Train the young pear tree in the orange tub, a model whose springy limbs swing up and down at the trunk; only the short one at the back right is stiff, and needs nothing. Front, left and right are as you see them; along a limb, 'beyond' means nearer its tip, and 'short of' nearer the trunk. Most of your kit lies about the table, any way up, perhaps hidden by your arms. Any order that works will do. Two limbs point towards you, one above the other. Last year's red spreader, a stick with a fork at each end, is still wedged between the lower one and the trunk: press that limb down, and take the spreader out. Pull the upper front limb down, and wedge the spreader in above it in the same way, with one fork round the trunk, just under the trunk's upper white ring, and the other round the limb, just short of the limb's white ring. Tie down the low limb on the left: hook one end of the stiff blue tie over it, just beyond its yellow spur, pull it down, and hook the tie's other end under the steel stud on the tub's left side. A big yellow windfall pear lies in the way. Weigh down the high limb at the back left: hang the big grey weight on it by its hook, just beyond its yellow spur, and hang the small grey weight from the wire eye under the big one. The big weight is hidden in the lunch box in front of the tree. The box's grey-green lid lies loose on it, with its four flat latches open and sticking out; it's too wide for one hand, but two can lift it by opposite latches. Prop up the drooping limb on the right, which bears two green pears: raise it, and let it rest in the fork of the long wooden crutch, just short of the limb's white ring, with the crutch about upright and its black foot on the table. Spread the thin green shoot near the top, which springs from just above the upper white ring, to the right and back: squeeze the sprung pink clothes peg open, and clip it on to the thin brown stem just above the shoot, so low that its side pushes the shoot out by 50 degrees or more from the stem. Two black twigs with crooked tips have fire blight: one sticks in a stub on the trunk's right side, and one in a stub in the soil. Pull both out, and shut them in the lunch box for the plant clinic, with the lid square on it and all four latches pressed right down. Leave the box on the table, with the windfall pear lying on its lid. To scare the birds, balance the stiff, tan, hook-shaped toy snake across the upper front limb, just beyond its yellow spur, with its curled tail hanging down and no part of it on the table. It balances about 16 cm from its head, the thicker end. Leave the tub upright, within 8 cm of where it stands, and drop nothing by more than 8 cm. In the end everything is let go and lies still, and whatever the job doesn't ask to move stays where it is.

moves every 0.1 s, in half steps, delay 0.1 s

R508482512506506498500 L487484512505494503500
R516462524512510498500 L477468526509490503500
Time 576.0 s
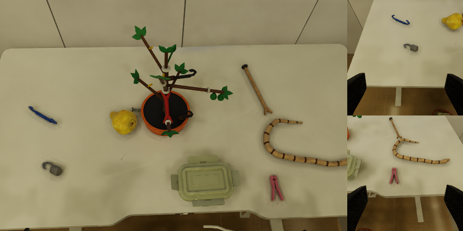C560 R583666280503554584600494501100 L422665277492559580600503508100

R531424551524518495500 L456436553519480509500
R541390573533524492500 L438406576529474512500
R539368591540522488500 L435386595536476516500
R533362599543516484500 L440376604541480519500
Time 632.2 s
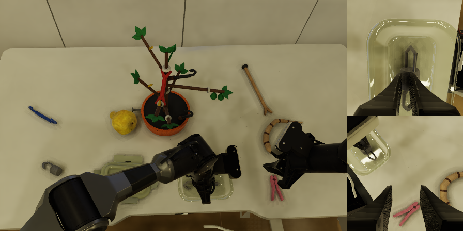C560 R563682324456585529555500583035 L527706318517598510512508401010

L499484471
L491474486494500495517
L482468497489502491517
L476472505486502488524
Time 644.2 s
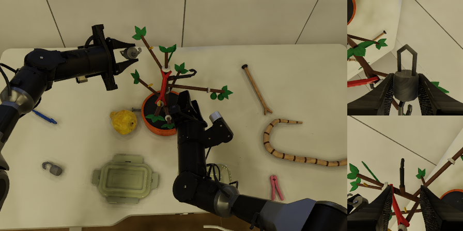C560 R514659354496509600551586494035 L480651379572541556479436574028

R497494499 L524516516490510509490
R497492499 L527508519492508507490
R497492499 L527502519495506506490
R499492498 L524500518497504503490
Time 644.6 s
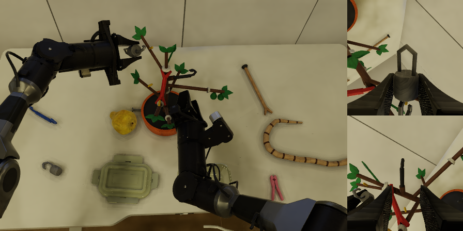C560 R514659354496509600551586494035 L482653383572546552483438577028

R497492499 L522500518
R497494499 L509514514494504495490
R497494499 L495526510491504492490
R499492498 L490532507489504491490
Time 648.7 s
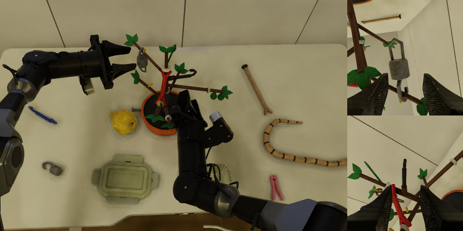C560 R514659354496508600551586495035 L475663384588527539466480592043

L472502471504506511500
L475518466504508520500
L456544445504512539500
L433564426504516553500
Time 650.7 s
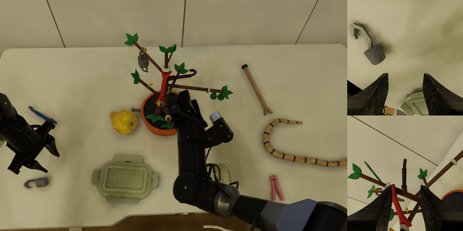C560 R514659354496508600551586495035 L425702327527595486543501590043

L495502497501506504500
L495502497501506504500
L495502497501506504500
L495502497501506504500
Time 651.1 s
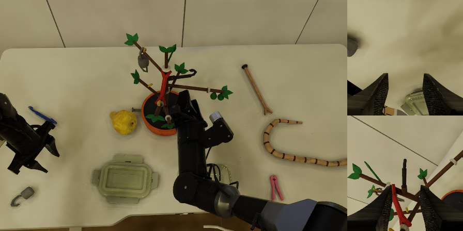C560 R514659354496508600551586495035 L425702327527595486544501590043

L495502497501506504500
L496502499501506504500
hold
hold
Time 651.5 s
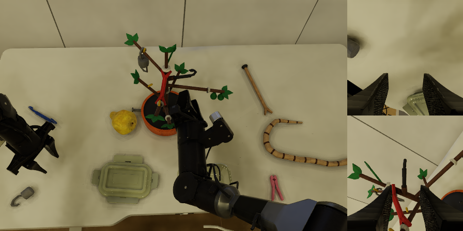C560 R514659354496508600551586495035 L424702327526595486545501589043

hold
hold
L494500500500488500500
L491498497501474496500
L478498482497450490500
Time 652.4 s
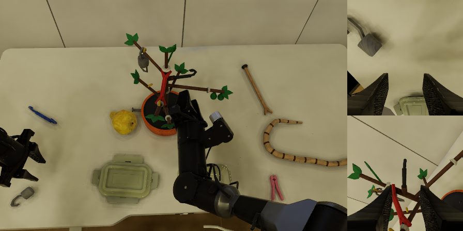C560 R514659354496508600551586495035 L416702320535593495504504600043

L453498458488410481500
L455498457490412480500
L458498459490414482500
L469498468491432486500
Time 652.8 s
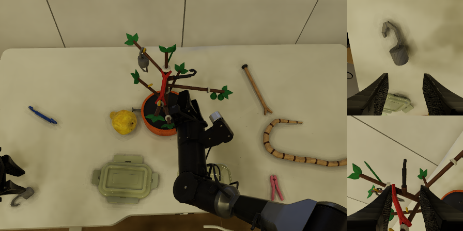C560 R514659354496508600551586495035 L408702311543590508458512590043

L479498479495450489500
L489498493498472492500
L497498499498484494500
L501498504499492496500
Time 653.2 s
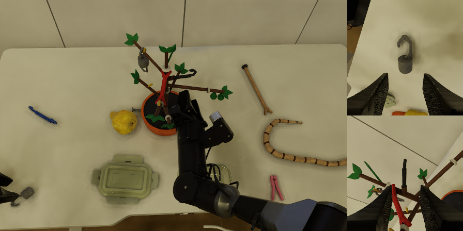C560 R514659354496508600551586495035 L405702308544589513443516580043

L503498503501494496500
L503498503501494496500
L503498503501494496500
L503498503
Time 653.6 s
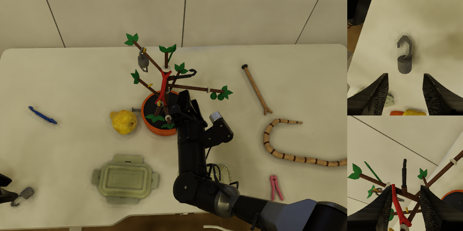C560 R514659354496508600551586495035 L405702308544589514442516580043

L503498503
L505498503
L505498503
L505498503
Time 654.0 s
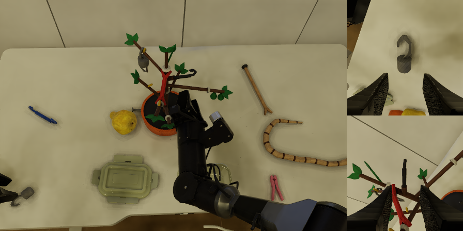C560 R514659354496508600551586495035 L405702308544588515441516579043

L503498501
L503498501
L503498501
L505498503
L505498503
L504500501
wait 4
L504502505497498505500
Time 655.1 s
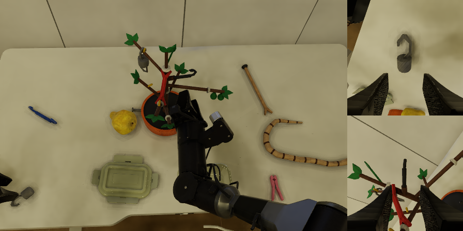C560 R514659354496508600551586495035 L405702309545588515441517579043

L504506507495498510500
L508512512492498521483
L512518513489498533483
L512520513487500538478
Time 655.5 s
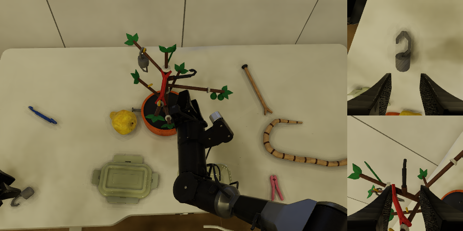C560 R514659354496508600551586495035 L407702310540591514438515577031

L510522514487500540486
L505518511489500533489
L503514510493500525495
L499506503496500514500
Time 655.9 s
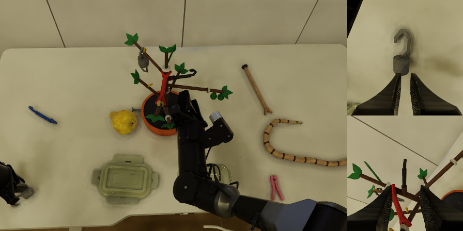C560 R514659354496508600551586495035 L410706312521598506435509576009

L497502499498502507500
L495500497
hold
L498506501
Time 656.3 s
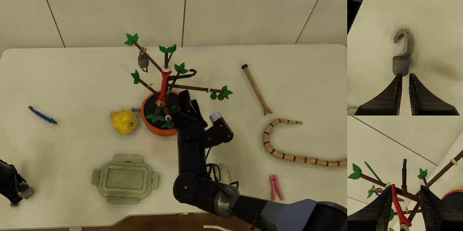C560 R514659354496508600551586495035 L410706312520598506435509575009

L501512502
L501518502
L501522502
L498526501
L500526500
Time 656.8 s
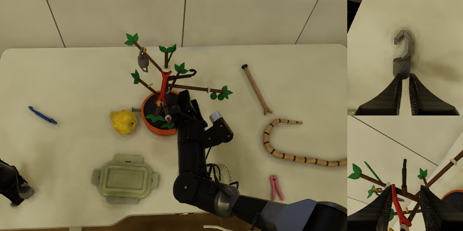C560 R514659354496508600551586495035 L410708312519598505435508575009

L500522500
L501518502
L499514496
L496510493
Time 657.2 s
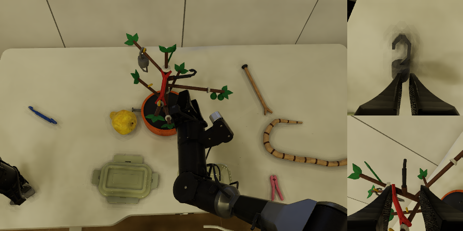C560 R514659354496508600551586495035 L410709312519598506434508575009

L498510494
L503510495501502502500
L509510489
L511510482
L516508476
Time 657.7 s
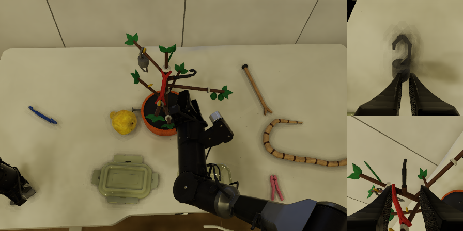C560 R514659354496508600551586495035 L411709312518598508434506575009

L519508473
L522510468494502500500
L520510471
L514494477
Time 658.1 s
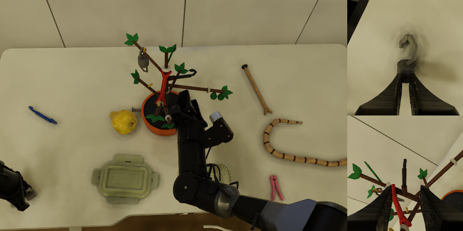C560 R514659354496508600551586495035 L413709309517598509434505575009

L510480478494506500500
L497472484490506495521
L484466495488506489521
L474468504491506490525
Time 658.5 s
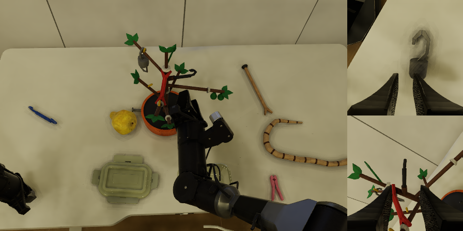C560 R514659354496508600551586495035 L414706307520598505434509575023

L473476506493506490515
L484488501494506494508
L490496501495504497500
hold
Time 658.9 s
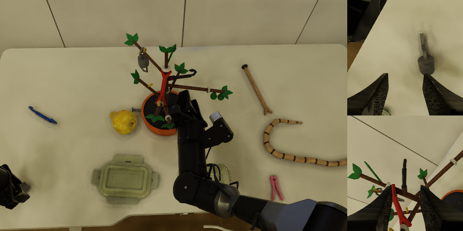C560 R514659354496508600551586495035 L411702307525597502436515575043

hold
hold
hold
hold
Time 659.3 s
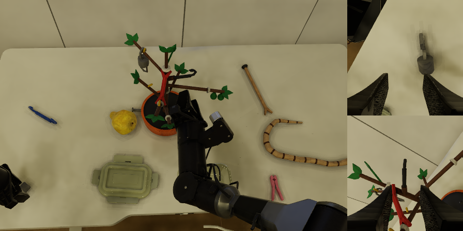C560 R514659354496508600551586495035 L411702308525597502436515575043

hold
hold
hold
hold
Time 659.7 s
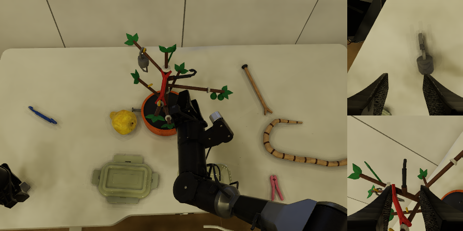C560 R514659354496508600551586495035 L411702308525597501436516576043

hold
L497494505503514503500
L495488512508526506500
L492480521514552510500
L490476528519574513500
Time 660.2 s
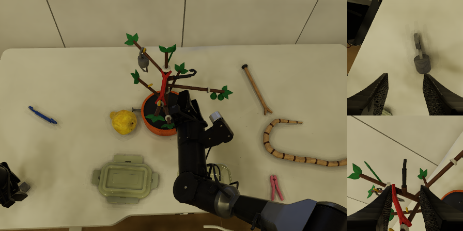C560 R514659354496508600551586495035 L409701309523597501444512582043

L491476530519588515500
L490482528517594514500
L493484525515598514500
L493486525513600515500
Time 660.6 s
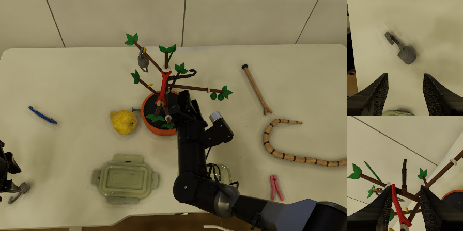C560 R514659354496508600551586495035 L407698314516599502490500599043

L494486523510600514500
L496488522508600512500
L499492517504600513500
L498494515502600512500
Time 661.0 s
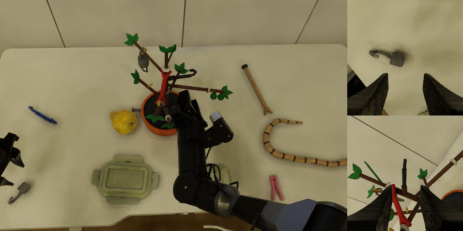C560 R514659354496508600551586495035 L407696318510600499543496590043

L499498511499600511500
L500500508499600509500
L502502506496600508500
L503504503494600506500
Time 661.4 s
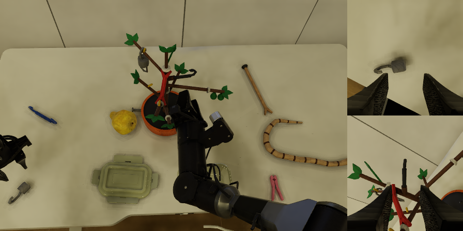C560 R514659354496508600551586495035 L407696319503600495584500554043

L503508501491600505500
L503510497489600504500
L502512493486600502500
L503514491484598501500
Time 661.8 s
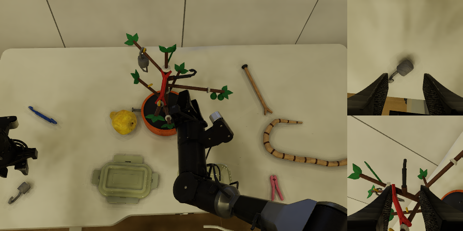C560 R514658354496508600551586495035 L407698319498599489599503510043

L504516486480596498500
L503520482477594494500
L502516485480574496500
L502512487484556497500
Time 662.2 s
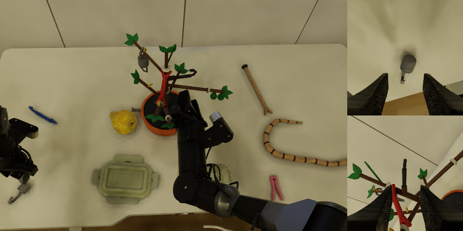C560 R514658354496508600551586495035 L407701316491598480589499454043

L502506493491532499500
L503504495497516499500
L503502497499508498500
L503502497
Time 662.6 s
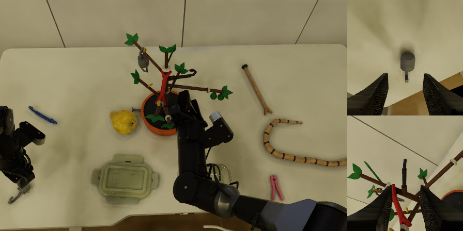C560 R514658354496508600551586495035 L407701316489597478583497444043

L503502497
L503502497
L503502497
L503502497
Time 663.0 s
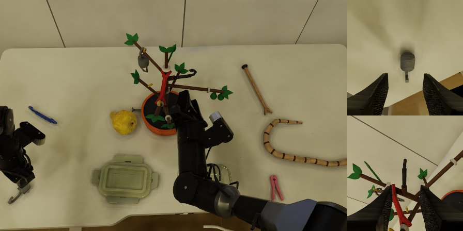C560 R514658354496508600551586495035 L407701316489597478582496443043

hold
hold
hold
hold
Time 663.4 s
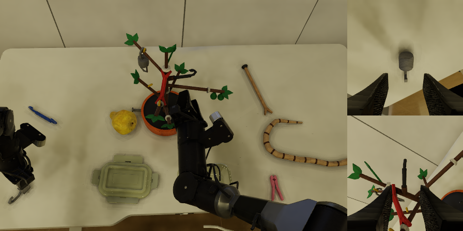C560 R514658354496508600551586495035 L408702315489597477582495443043

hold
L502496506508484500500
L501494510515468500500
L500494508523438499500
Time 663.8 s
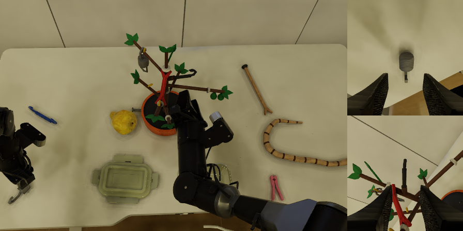C560 R514658354496508600551586495035 L408702316489597479583497444043

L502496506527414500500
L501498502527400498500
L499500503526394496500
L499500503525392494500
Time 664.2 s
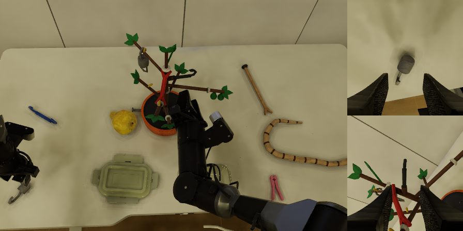C560 R514658354496508600551586495035 L408701316496599490599503490043

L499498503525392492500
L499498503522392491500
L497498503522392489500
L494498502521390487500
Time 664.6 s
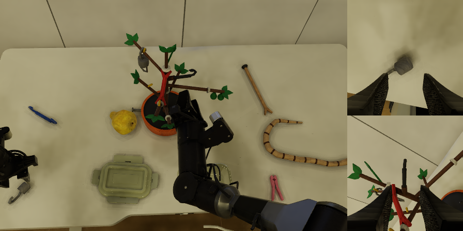C560 R514658354496508600551586495035 L408701315502600501589498546043

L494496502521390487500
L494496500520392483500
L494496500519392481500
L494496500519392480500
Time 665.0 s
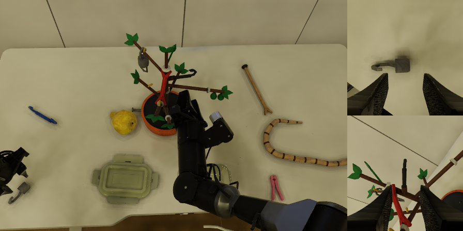C560 R514658354496508600551586495035 L407701314504599513548486587043

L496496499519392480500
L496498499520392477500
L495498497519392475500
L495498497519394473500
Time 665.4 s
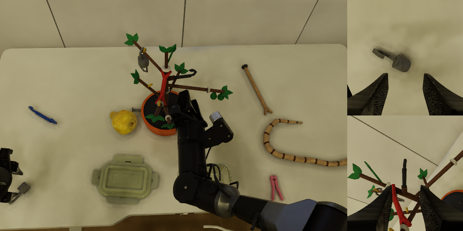C560 R514658354496508600551586495035 L407701312503597525491476597043

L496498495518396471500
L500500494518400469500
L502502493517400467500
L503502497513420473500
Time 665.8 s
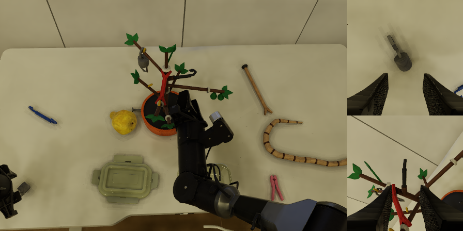C560 R514658354496508600551586495035 L408701310502594534439474575043

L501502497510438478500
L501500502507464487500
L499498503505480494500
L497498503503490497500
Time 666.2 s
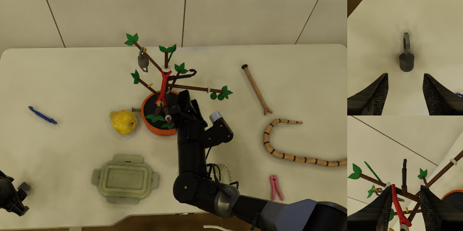C560 R514658354496508600551586495035 L408702309500593537421477557043

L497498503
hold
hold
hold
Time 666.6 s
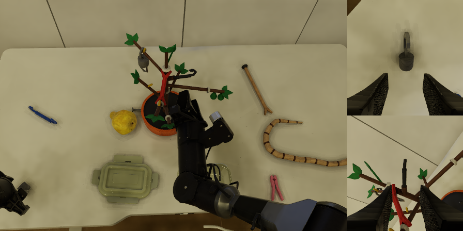C560 R514658354496508600551586495035 L408702310500593538420478555043

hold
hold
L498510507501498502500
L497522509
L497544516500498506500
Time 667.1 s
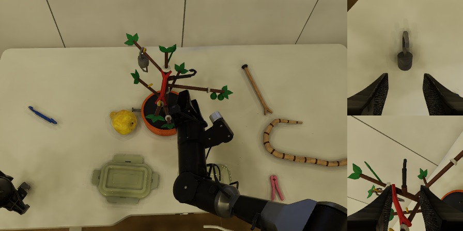C560 R514658354496508600551586495035 L407702311499592539419476554043

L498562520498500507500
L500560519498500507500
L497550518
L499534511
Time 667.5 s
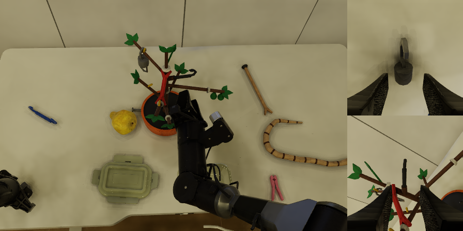C560 R514658354496508600551586495035 L407710313496592539420474553043

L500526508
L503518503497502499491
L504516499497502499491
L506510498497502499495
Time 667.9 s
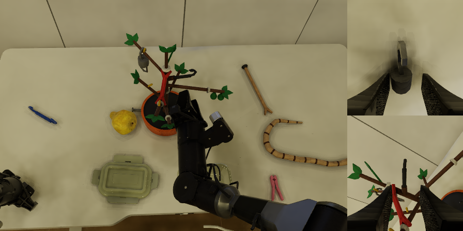C560 R514658354496508600551586495035 L407713315495592539420473553035

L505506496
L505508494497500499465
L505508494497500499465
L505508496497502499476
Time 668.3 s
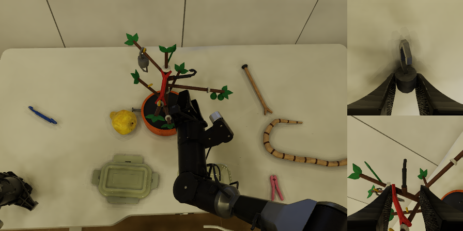C560 R514658354496508600551586495035 L407713315495592540419473553024

L505508496496502499476
L505508496496502499476
L504492499497502499490
L501478504499502498490
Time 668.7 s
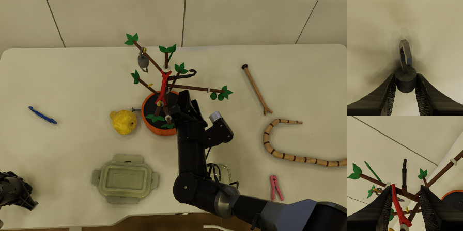C560 R514658354496508600551586495035 L407713315495592539419473552024

L501470504
L501466504
L498456501
L498446501498500501490
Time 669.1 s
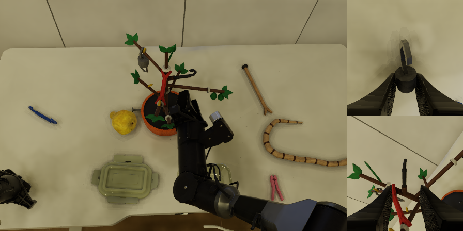C560 R514658354496508600551586495035 L407708315496592540420474553024

L501462497
L505486494496502501490
L505500494
L506500498
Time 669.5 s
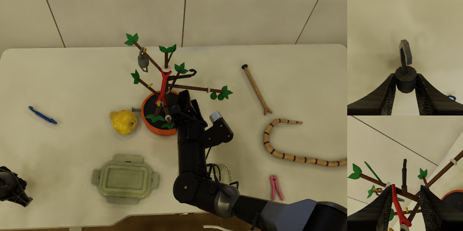C560 R514658354496508600551586495035 L407704315495592539419474552024

L504500499
L504500499
L503500497
L503500497
L503500497
L503500497
L503500497
L503502497
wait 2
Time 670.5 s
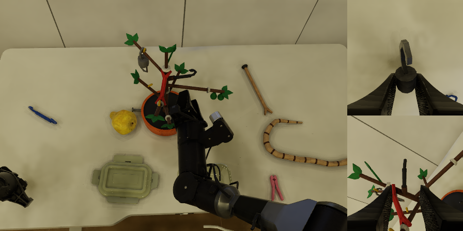C560 R514658354496508600551586495035 L407704315496592539420474553024

hold
L503486516506510506490
L504470532513520515490
L515448556524542530490
L524430578534558542490
